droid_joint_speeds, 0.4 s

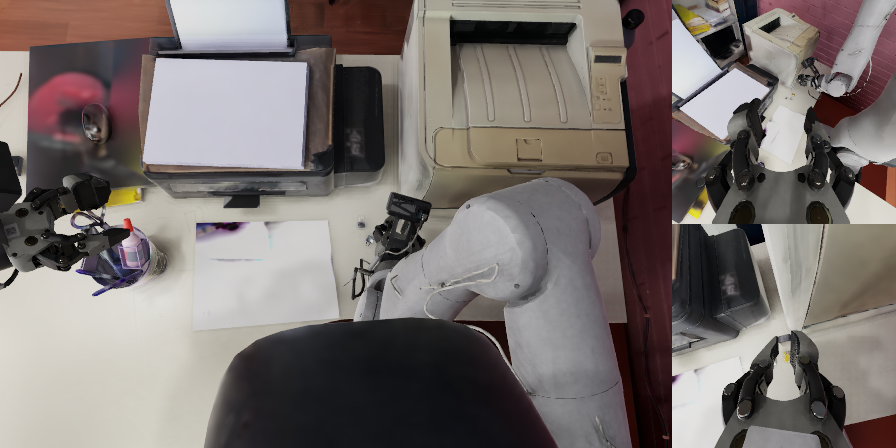R joints 28 -101 -65 -119 129 6 -77, 400 -129 141, 81 -21 -55, -30 -95 -8, 16. L joints 103 -25 -134 -116 -27 -41 -67, 344 272 457, 38 -85 -36, -88 -46 16, 55. Camera 188 5 1017, 23 -1 -97, -4 -100 0

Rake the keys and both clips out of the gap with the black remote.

[0.15, 0.00, -0.12, -0.04, -0.48, -0.01, 0.41, 1.00, 0.00, 0.00, 0.00, 0.00, 0.00, 0.00, 0.00, 0.54]
